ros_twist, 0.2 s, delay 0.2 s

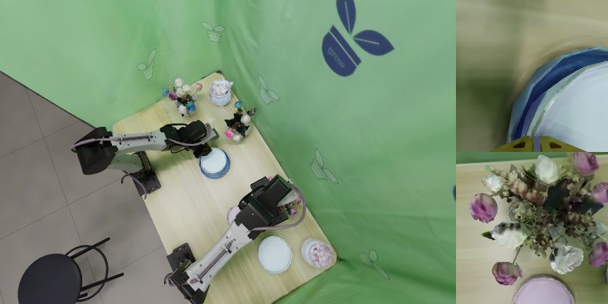R 399 -135 237, 41 -4 -91, -3 -100 3, 93. L 298 176 46, 47 -26 -85, 6 -95 32, 2. Camera 251 -92 1035, 11 21 -97, 88 -47 0

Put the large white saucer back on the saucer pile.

right_twist: {linear: {x: 0.000, y: 0.000, z: 0.000}, angular: {x: 0.01, y: 0.00, z: 0.00}}
right_gripper: {position: 0.094}
left_twist: {linear: {x: -0.001, y: -0.001, z: 0.002}, angular: {x: 0.00, y: 0.00, z: 0.00}}
left_gripper: {position: 0.000}
